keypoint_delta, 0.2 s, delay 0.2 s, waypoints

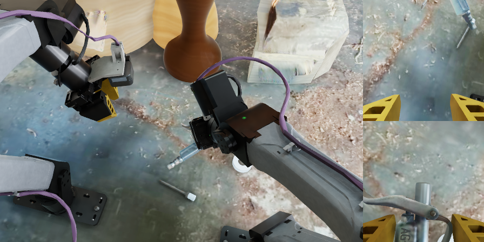R 70 611 337, -7 85 52, 94 -12 31, 48. L -143 548 354, 52 84 -12, 4 -16 -99, 43. Camera 708, 0 87 50, 100 0 0

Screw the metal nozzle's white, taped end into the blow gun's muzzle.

R531479475496459550440432563 L539571469504469463551453422
